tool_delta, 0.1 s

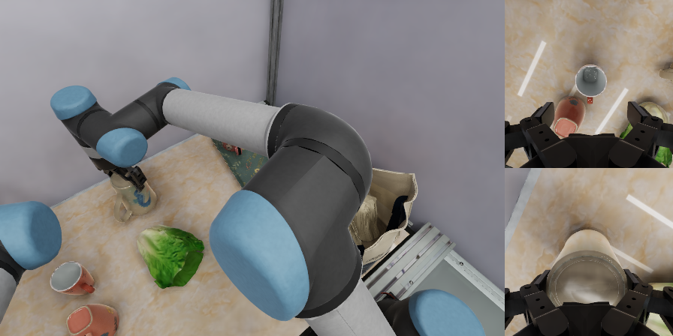R -348 634 414, -1 100 1, 92 1 -39, 78. L -437 537 170, 0 100 0, 39 0 92, 85. Camera 757, 0 81 59, 100 0 0

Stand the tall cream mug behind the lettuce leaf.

R499501505499500500460 L500500503500500500501
